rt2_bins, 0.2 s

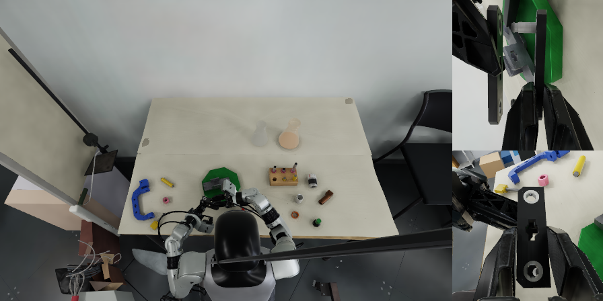R 262 88 92, 2 96 -29, 93 -12 -34, 24. L 257 125 68, 76 -42 -50, -34 40 -85, 6. Camera -96 17 1053, 53 1 -85, -3 -100 -3

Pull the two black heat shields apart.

0 128 128 128 128 128 128 255 127 131 127 124 135 132 255
